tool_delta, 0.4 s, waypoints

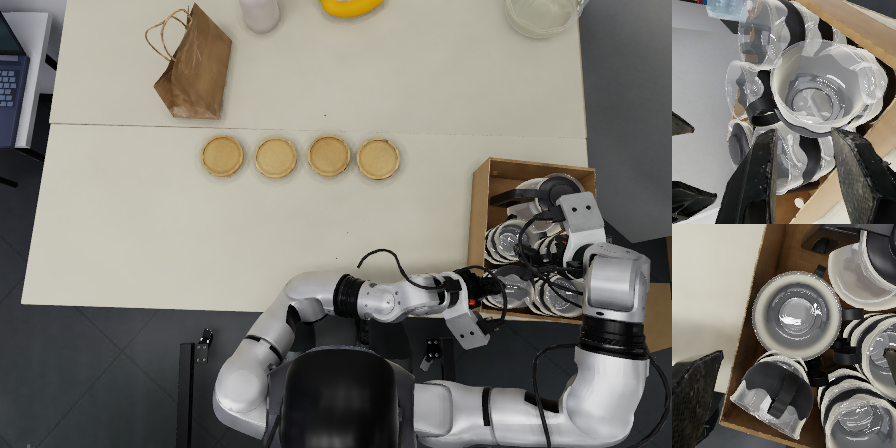R 325 687 90, -10 94 34, 99 5 16, 82. L 252 725 20, 83 55 6, -51 81 -27, 26. Camera 896, -1 98 18, 100 1 0

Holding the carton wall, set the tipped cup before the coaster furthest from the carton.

R507502495498503501500 L500492503500499501499
